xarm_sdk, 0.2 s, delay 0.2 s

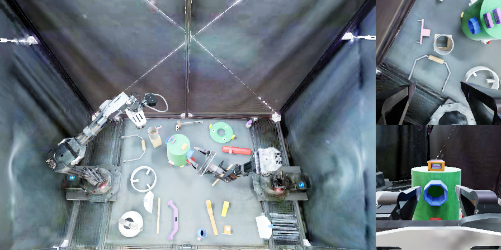R 130 -28 144, 54 84 8, 84 -54 2, 59. L 235 236 310, 6 -7 -100, -83 -56 -1, 62. Camera -248 10 1228, 45 -1 -89, 0 -100 1
right.set_servo_cartesian([129.8, -28.2, 144.4, 11.8, -85.6, -134.7])
right.set_gripper_position(806)
left.set_servo_cartesian([234.9, 236.3, 309.6, -179.4, -5.1, -56.3])
left.set_gripper_position(844)

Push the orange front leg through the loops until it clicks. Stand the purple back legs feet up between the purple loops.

right.set_servo_cartesian([87.3, -58.6, 218.0, -88.0, -75.7, -51.7])
right.set_gripper_position(624)
left.set_servo_cartesian([235.2, 235.0, 315.6, -179.0, -5.9, -56.0])
left.set_gripper_position(850)
